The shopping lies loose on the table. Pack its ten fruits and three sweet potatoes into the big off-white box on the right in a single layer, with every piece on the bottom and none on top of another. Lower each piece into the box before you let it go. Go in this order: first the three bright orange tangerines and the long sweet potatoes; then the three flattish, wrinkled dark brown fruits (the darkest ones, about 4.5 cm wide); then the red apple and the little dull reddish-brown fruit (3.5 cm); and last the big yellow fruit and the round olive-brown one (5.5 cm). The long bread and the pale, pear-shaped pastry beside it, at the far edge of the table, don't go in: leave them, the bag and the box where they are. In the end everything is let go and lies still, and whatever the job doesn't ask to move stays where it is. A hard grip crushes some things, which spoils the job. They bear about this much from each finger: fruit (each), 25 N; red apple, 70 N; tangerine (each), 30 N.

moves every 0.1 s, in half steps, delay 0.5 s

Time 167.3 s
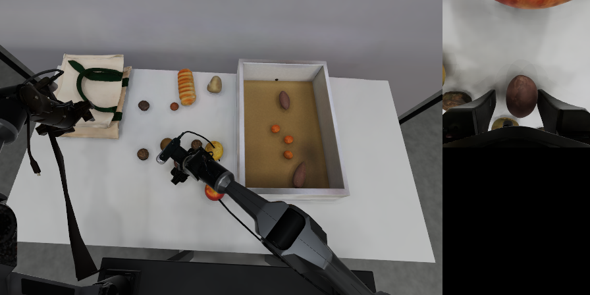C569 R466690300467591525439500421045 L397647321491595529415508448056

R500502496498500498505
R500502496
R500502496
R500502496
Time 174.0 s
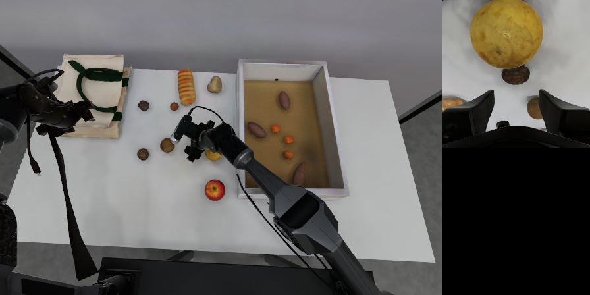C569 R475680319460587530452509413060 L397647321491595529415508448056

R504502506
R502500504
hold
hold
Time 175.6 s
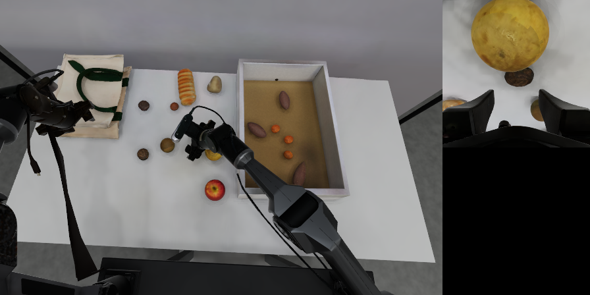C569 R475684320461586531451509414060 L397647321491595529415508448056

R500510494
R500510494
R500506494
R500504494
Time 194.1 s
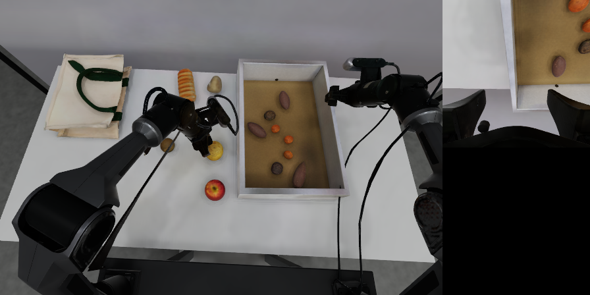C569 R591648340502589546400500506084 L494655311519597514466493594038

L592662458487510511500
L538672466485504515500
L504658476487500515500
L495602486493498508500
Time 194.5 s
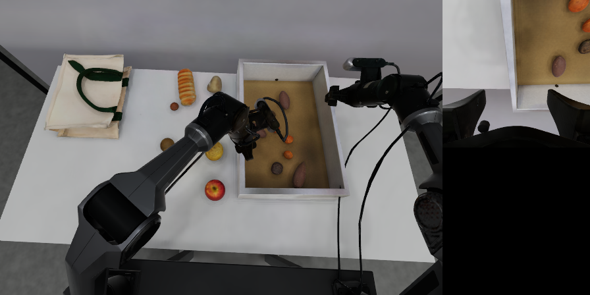C569 R591648340502589546400500506084 L525655307525596513476493597038

L497556492
L498530494
L498524494
L498520494498500502519
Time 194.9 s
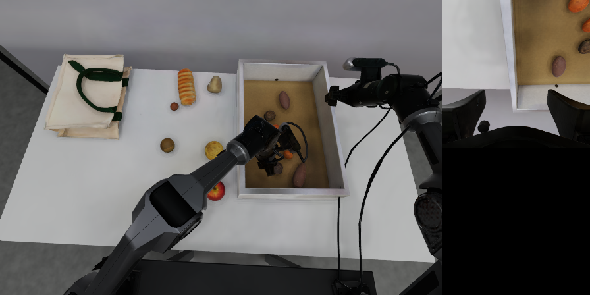C569 R591648340502589546400500506084 L534681301518598504481500598038

L498516494498500504519
L498516494498500504510
L497514492
L497512492
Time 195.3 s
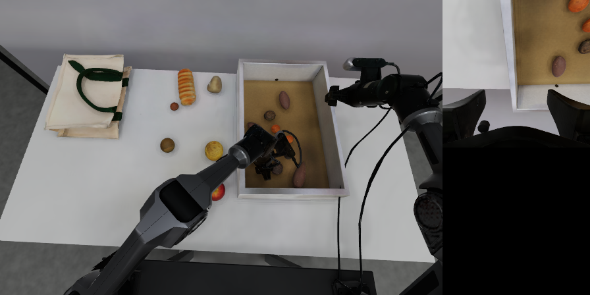C569 R591648340502589546400500506084 L534687301518598504481500598038

L498512494
L498510494
L500508494
L500502494
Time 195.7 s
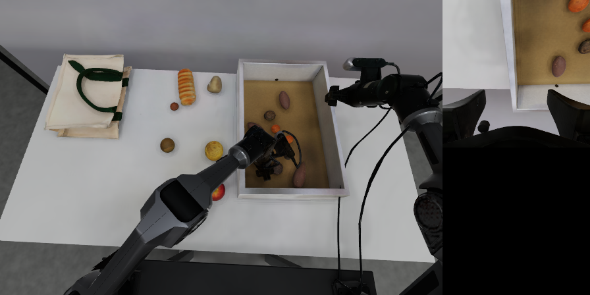C569 R591648340502589546400500506084 L534687301518598504481500598056

hold
hold
hold
hold
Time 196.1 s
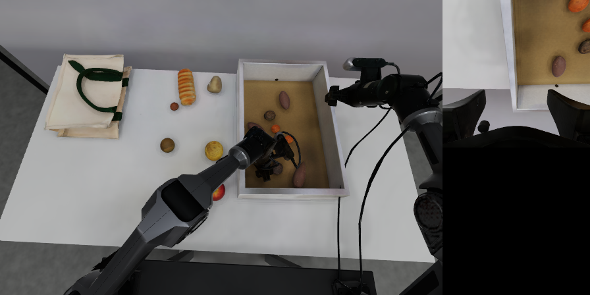C569 R591648340502589546400500506084 L534689300517599503481500598056

L504484502500500498500
L508470505502500496500
L511406519507498492500
L514346531511496485500
L483316553513492483500
L446314570513490481500
R486500493500494498500 L391374589509482483493
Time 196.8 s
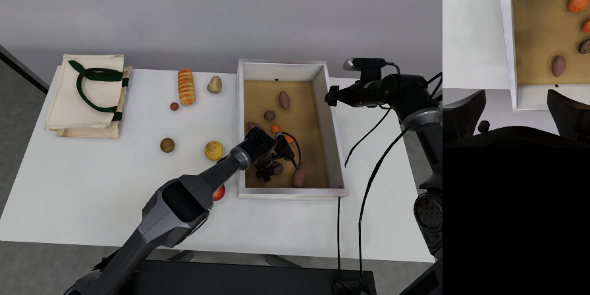C569 R591648340502589546400500506084 L534688300516599503481500598056

R471502488498486496500 L356430601507478484493
R417504461495458490500 L347490608505472482500
R366504438493432484500 L355522613507468478500
R333504420491420485500 L367534619509468477500
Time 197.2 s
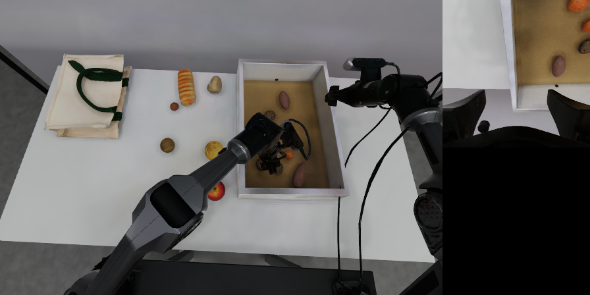C569 R591648340502589546400500506084 L534663305523597509478496598056

R326502415491420487500 L375534620511470479500
R334502412489428489500 L377536618511474481500
R340502410487436489500 L375546616507476486500
R342508406483442489500 L369552613505478488500
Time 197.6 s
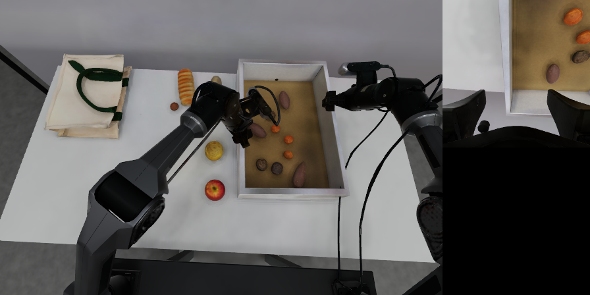C569 R583649333498590543401504489084 L508658323529595515462497593050

R341512402481446487500 L363550609505478488500
R343520402479450487500 L359554591505482488500
R346524404479454487500 L359560577503484488500
R350534405481458487500 L403552548503490492500
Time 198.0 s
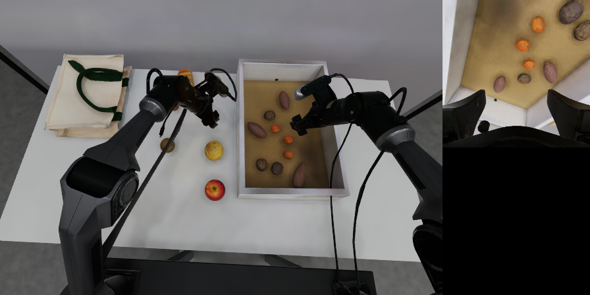C569 R555648320488593535415508448084 L487664341534591524447498585050

R356546403483460485500 L446540525502496494500
R361564397483462485500 L487520511
R365574392483464483500 L504504506
R392588407485472485500 L506496504
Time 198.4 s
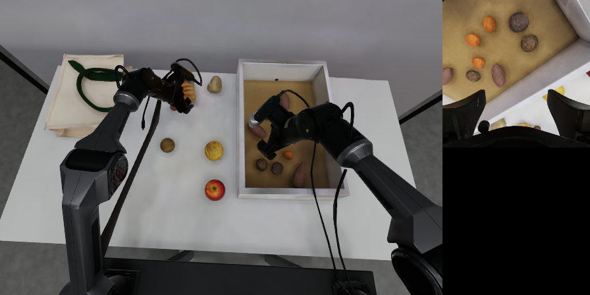C569 R528649304484597521434505425084 L463674358536588531437499577050

R415598419489478487500 L504496504
R457580455493488490500 L504496504
R483558485498496494500 L504496504
R496532504
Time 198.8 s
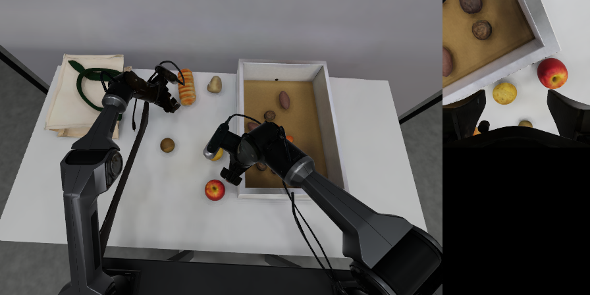C569 R503657288487599508453501412084 L456680360536588531435500576050

R498520506
R500514504
R500512504
R500512504
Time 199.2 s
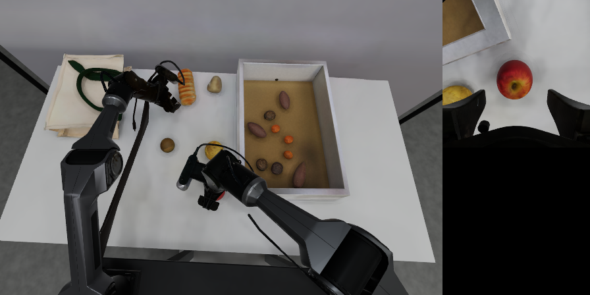C569 R493670277492600501463498407084 L456679361537587532435500576050

R500512504
R500510504
R498504502
hold
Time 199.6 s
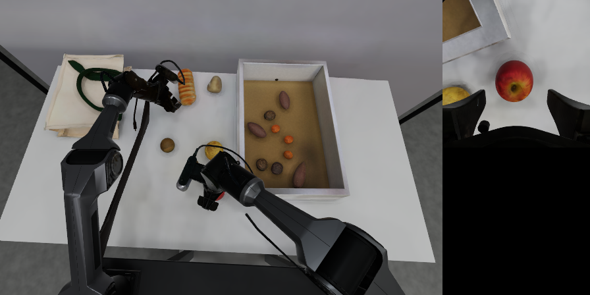C569 R493671277492600501462498407084 L457679361538587532435500576050

hold
hold
hold
hold
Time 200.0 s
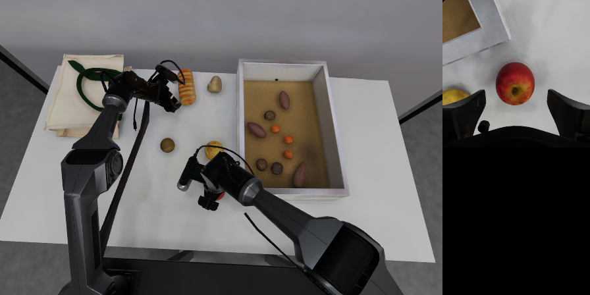C569 R494672277494600502462499407084 L457679361538587532435500576050

R500518500
R500536500
R500558500
R502572498
R504568496
R506560494
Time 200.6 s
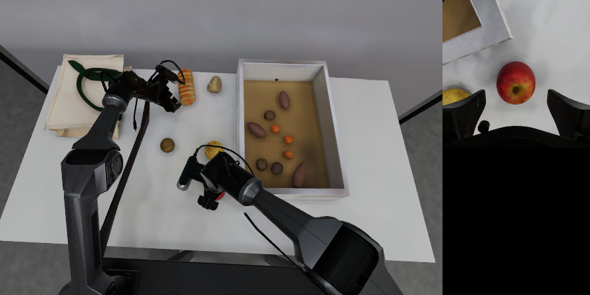C569 R493672278493600502462499408084 L457679361538587532435500576050

R503542492
R503528492
R503516492
R503508492
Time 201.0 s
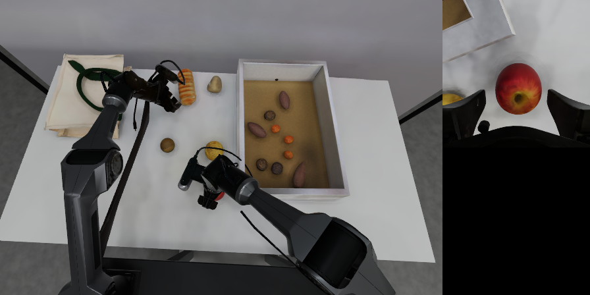C569 R493682279493600503461500408084 L456679361538587532435500576050

R503506492498498500477
R503506492498498500477
R504504494500498500489
R504502496
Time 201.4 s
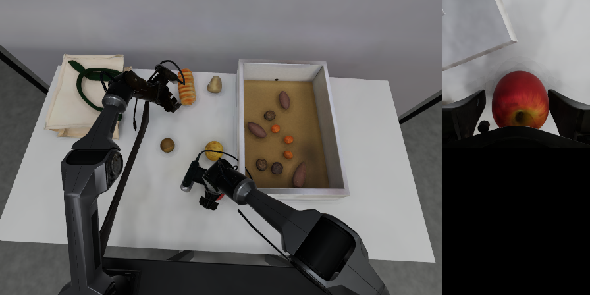C569 R493687279493600503461500408084 L456679361538587532435500576050

R504502496
R504502496
R502502496498500498506
R502502496
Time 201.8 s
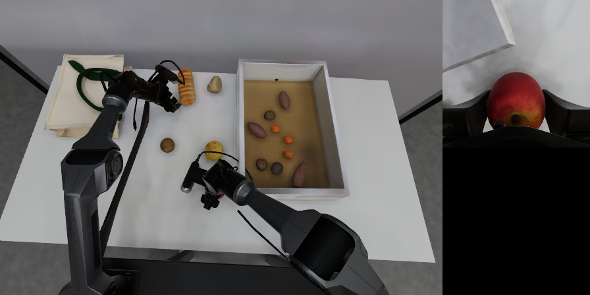C569 R493687278493600503462500408066 L456679361538587532435500576050

R502500496
hold
R500484498498498498500
R498468498
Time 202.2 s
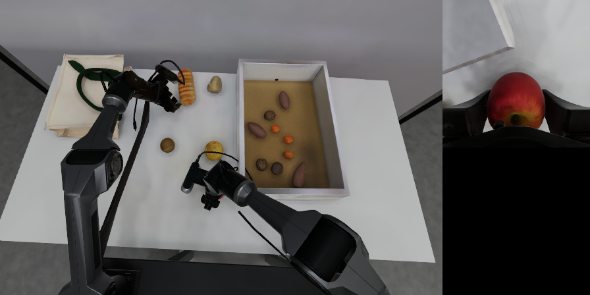C569 R493687278492600504462501407066 L456679361538587532435500576050

R507404512500520500500
R512342531504544504500
R522324555513572509500
R537334572517590513500
R557374577517596511500
R567402574515598511500
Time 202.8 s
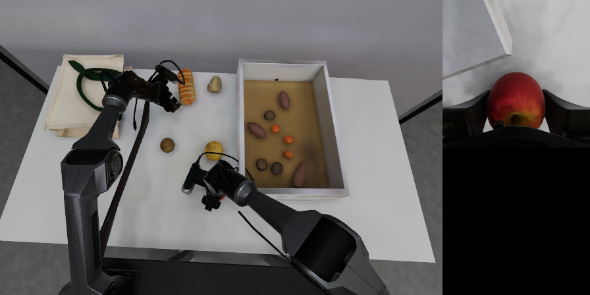C569 R495686276496600500462498408066 L456679361538587532435500576050

R579418573513596511500
R587426575513596511500
R611442575511596509500
R633456576510596507500
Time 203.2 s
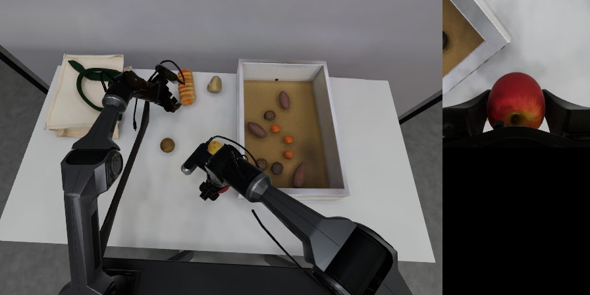C569 R499662283494600507427501432066 L456679361538587532435500576050

R659480574506596504500
R673498575504594500500
R673518571504594500500
R671532567504592500500
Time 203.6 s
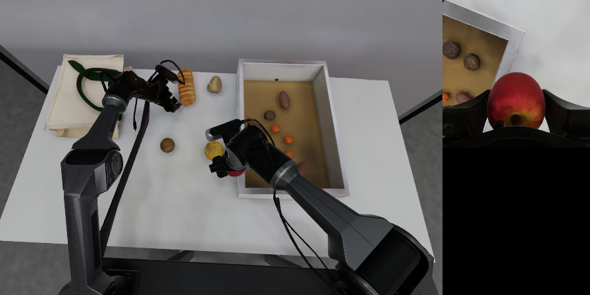C569 R512653293497599513402500479066 L456679361538587532435500576050

R654548560506592500500
R642558557506594500500
R632570554508596497500
R628578552508598497500
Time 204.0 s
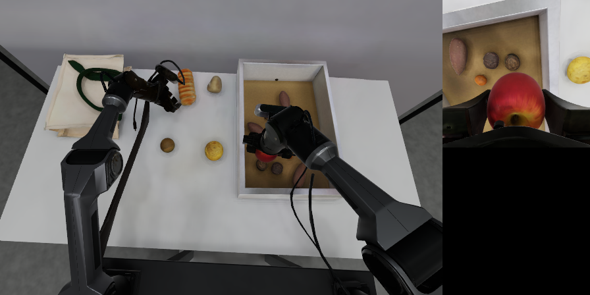C569 R539655303506599511405502532066 L456679361538587532435500576050

R605586545512584497500
R585592541514568497500
R548564531514538499500
R521538523510516499500
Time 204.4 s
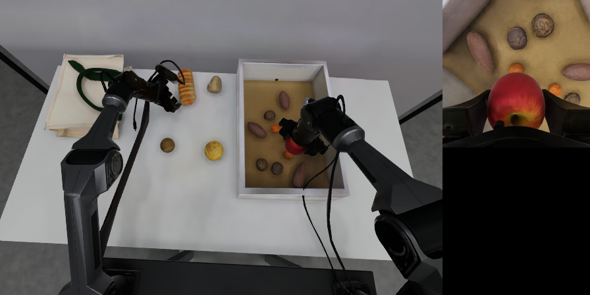C569 R562666309513599505434505575066 L456679361538587532435500576050

R509514517508504499500
R507502518508500497500
R507496516508500497519
R509494515506500498519
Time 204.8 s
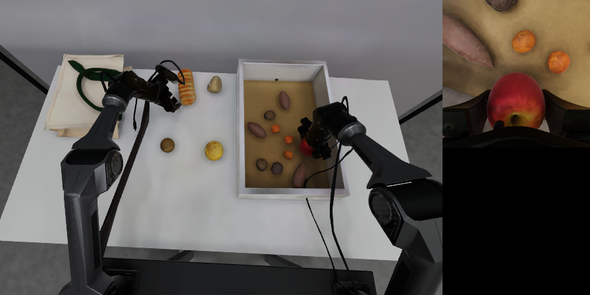C569 R576683312516599501470504595066 L456679361538587532435500576050

R507494514506502498510
R507494512
R507494512
R507494512
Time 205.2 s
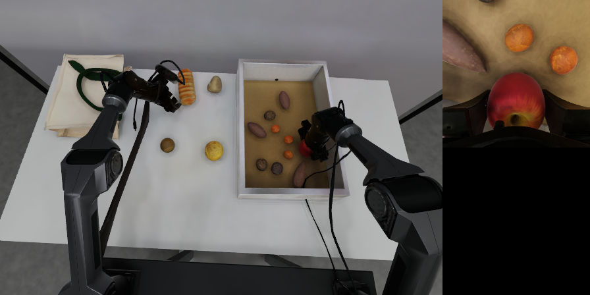C569 R576686313516599502470503595074 L456679361538587532435500576050

R507496512
R505496510
R503496508
R502498504
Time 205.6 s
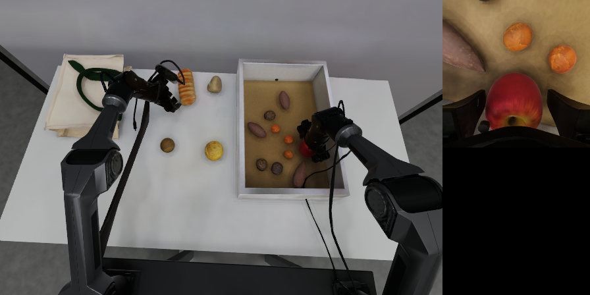C569 R576686313516599502471503596084 L456679361538587532435500576050

hold
hold
hold
hold
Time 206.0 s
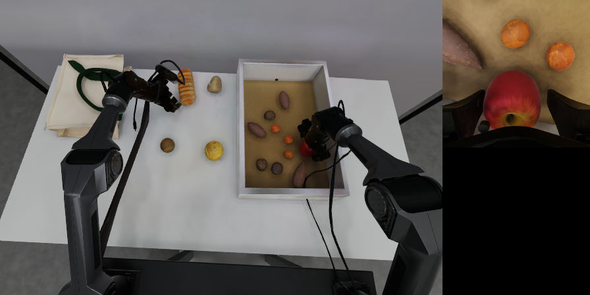C569 R577686314517599504471502596084 L456679361538587532435500576050

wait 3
R500488500 L498518500
R500476502498502500500 L494536502
R498422504500490500500 L494548502
R496370504502480500500 L496552504
R498338506512454497500 L498538506
R499330508518434497500 L498526506
R507352518526424494500 L498514506
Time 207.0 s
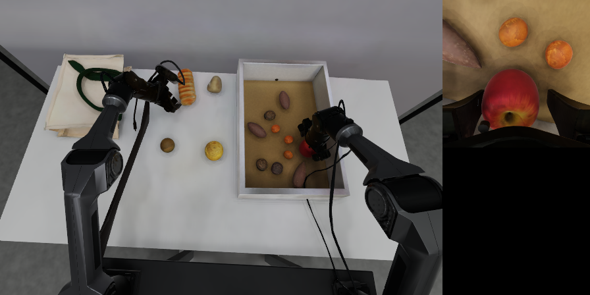C569 R577685315517598504471501596084 L456681360538587531435501576050

R513376523527422490500 L498508506
R531412554531428490500 L498504506
R545436583535432490500 L500502504
R554474597530440492500 L498500504
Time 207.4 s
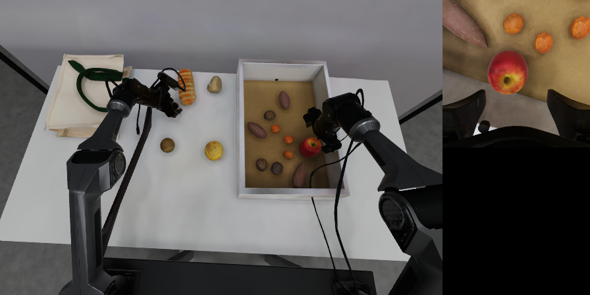C569 R578662318517598514453495588084 L456689360538587530435502576050

R554500599524448492500 L498498504
R534520570512464495500 L498498504502498500473
R517522541506476498500 L500498504502498500473
R499510520502488500500 L500498502500498500486
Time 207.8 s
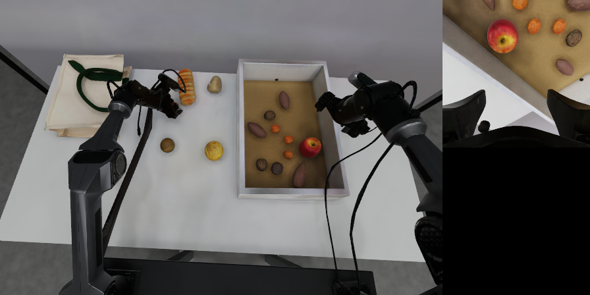C569 R583646326511593535421486560084 L456690360538587531435501576050

R493498512504492502500
R493494508
R492496504
R494496504 L500500500500500500507
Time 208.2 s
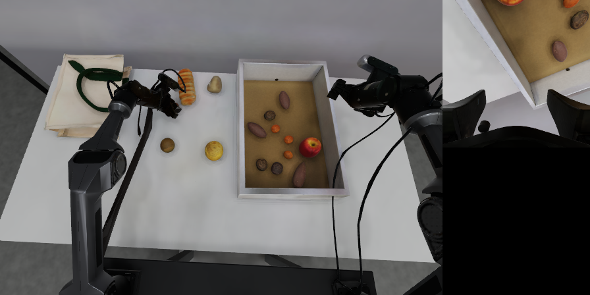C569 R592648338504589545410484540084 L456690361538587532435500576027

R494496504
R496496502
R498496502
R498498500
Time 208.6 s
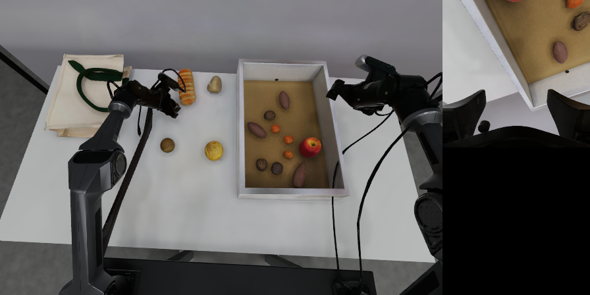C569 R592648339503589545409484538084 L456690361538587532435500576027

hold
L498484500
L494468502
L529424488
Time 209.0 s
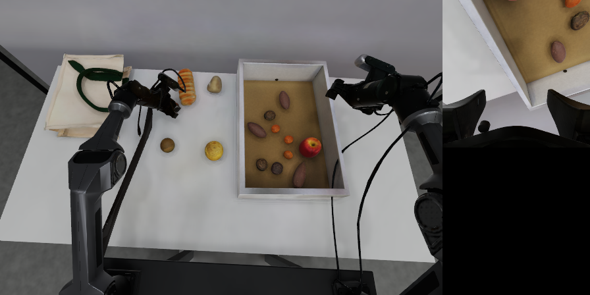C569 R591648339502589546409483537084 L456690361538587532435500576027

L563378478500504502500
L610378457500510504500
L643400441498514504500
L654428426494516504500
L647440423494514506500
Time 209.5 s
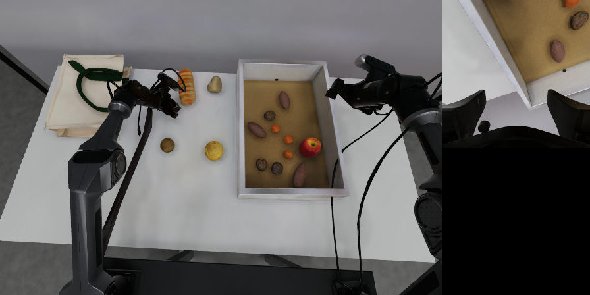C569 R591648340502589546409483537084 L456687360538587531434502575027

L639438423494512506500
L635432423496512506500
L637438421496510506500
L641444421496510506500
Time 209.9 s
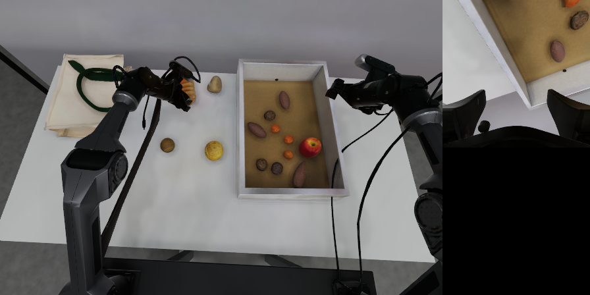C569 R591648340502589546409483537084 L476669354539587529439500579027

L645468419496508506500
L647490417496508506500
L639540417496508506500
L631574416495508508500
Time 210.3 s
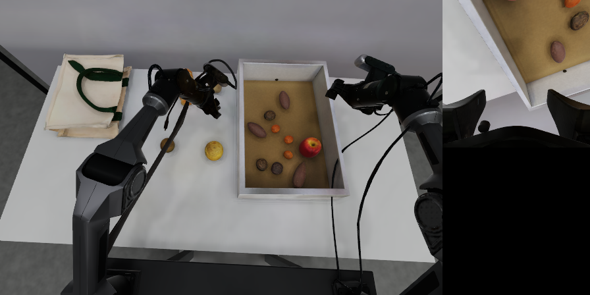C569 R591648339502589546409483537084 L500660341538590524444501583027

L610610427497508508500
L592630440498506506500
L558628466
L531618486
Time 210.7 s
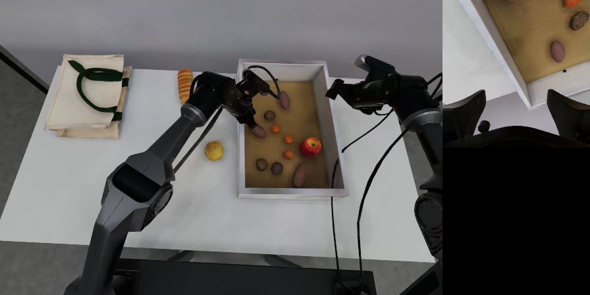C569 R591648339502589546409483537084 L526656328537590521449501586027

L510578501
L498546506
L498524504
L500514506
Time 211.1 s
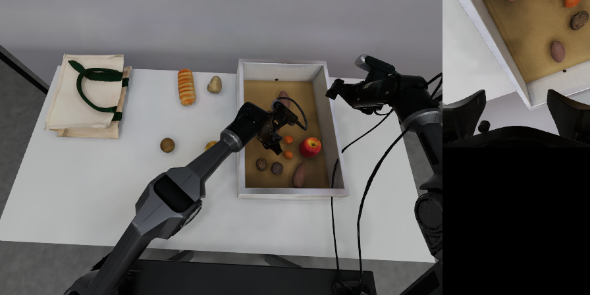C569 R591648339502589546409483537084 L542677315534593516453502588027

L500508504502502502519
L498508504502502502519
L498502502502502502510
L498502502
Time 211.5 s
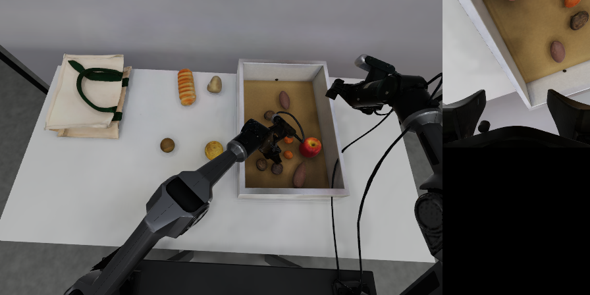C569 R591648339502589546409483537084 L543687315534593517452502588027

hold
hold
hold
hold
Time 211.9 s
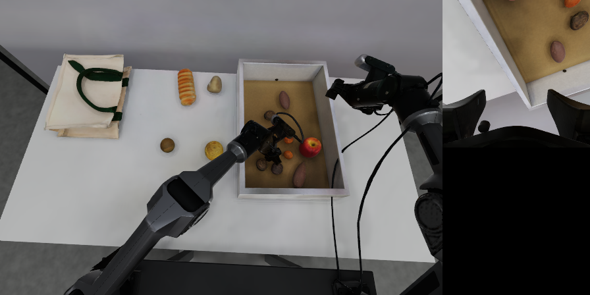C569 R591648339502589546409483537084 L543688315534592517452502588045

hold
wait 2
L502484500
L506468500500502498500
L486410503504492500500
